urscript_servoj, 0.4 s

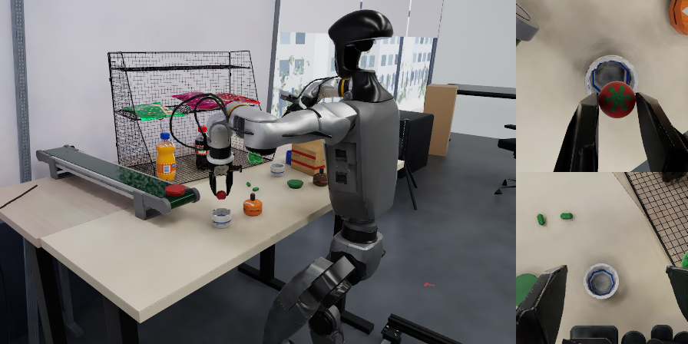R joints -78 -82 71 12 63 24 55, 345 -175 159, 36 61 -71, 86 -51 0, 70. L joints -32 90 -22 -23 -42 74 -52, 227 251 90, 14 -15 -98, -71 -70 1, 24. Camera -401 902 443, 59 -75 -32, -78 -62 1
servoj([-1.3654, -1.4231, 1.2420, 0.2094, 1.1071, 0.4193, 0.9565]) # right
rq_move(37) # right
servoj([-0.5609, 1.5670, -0.3825, -0.4042, -0.7315, 1.2867, -0.9159]) # left
rq_move(180) # left

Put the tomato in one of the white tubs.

rq_move(38) # right
servoj([-0.5079, 1.4900, -0.4100, -0.4050, -0.6975, 1.2846, -0.8267]) # left
rq_move(255) # left
